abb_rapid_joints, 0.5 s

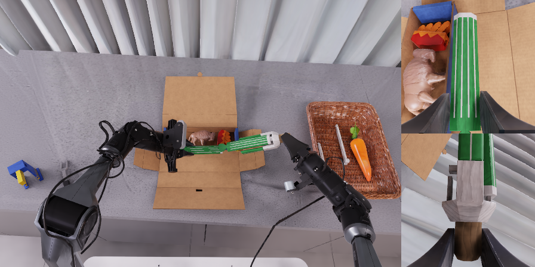R joints -19 76 -37 -70 -58 -66, 351 -234 201, 83 55 -3, -22 38 90, 22. L joints -18 110 -82 -51 53 98, 382 28 65, 16 -68 -71, -98 -5 -18, 25. Camera -3 -10 854, 49 0 -87, 1 -100 0
T_ROB_R: MoveAbsJ [-19.0,75.8,-36.8,-69.8,-58.3,-65.8], vmax, fine, tool0;
T_ROB_R: g_MoveTo 21.7;
T_ROB_L: MoveAbsJ [-17.5,110.3,-81.8,-51.1,53.5,98.3], vmax, fine, tool0;
T_ROB_L: g_MoveTo 24.9;

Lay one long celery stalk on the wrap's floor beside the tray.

T_ROB_R: MoveAbsJ [-19.4,76.3,-37.0,-69.4,-60.3,-65.5], vmax, fine, tool0;
T_ROB_R: g_MoveTo 0.0;
T_ROB_L: MoveAbsJ [-17.6,110.1,-81.7,-50.3,55.2,98.1], vmax, fine, tool0;
T_ROB_L: g_MoveTo 15.0;
